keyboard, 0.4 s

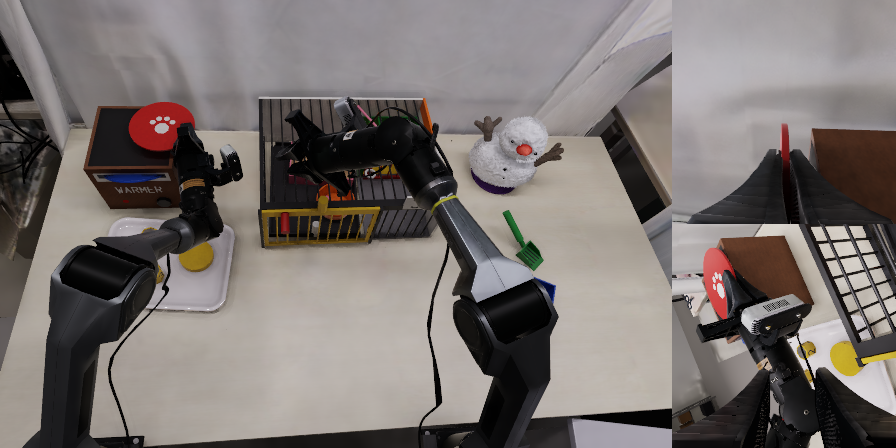R -16 590 446, -70 65 29, 57 76 -32, 26. L -226 690 580, -26 -1 96, 0 100 1, 4. Camera 867, 9 87 48, 99 -10 0

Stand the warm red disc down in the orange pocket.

L> d13 r13 s13 e5 l4 x4
